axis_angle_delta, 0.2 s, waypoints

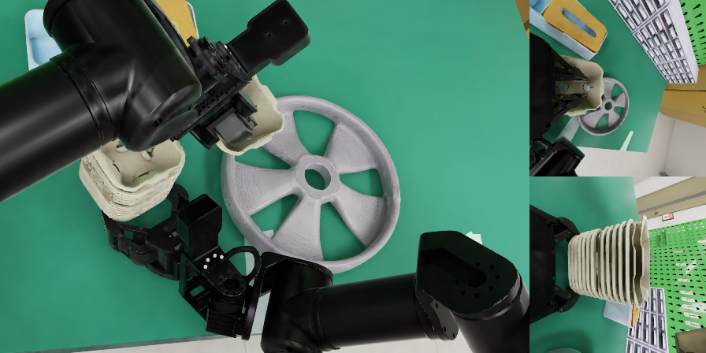R 507 49 21, 83 46 -32, 49 -87 0, 83. L 539 -56 207, 32 -56 -76, -87 -49 0, 26. Camera 149 203 887, 39 -35 -85, -13 -93 33

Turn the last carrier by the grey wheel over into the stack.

right position: -0.2 0.3 0.0; rotation: -0.21 -0.16 0.96 0.9; gripper: 7.2
left position: -1.1 6.1 -0.5; rotation: -0.94 0.34 -0.09 0.7; gripper: 4.4
